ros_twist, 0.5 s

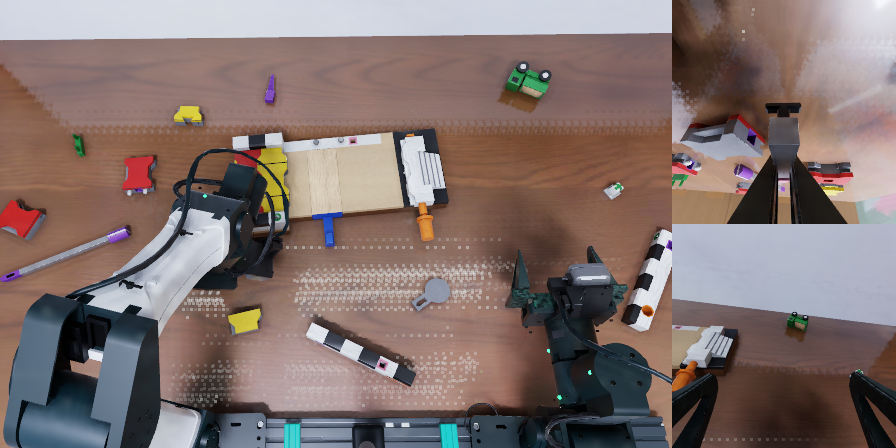R 243 -255 165, 99 -1 -11, 0 -99 14, 91. L 263 261 49, 5 42 -91, -100 -4 -7, 9. Camera 54 30 794, 35 2 -93, 0 -100 -2

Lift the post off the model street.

right_twist: {linear: {x: 0.000, y: 0.000, z: 0.000}, angular: {x: 0.00, y: 0.00, z: 0.00}}
right_gripper: {position: 0.091}
left_twist: {linear: {x: 0.000, y: 0.000, z: -0.023}, angular: {x: 0.00, y: 0.00, z: 0.01}}
left_gripper: {position: 0.000}
